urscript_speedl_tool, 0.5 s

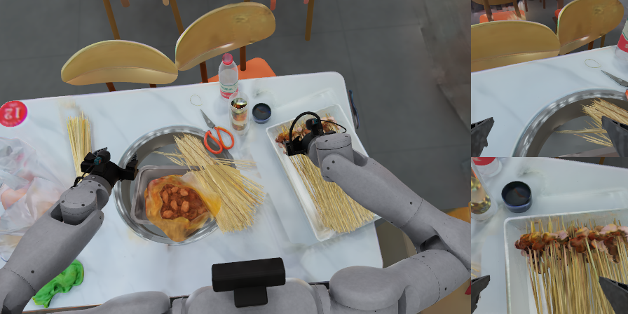R 177 1086 459, -12 84 53, 97 0 23, 82. L -331 1082 418, 12 58 81, 99 2 -16, 83. Camera 1285, -1 94 35, 100 1 0

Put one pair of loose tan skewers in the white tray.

speedl(in_tool([-0.003, -0.089, 0.008, 0.04, -0.04, -0.09]), a=5) # right
rq_move(155) # right
speedl(in_tool([0.001, -0.042, -0.015, 0.00, 0.00, 0.00]), a=5) # left
rq_move(0) # left
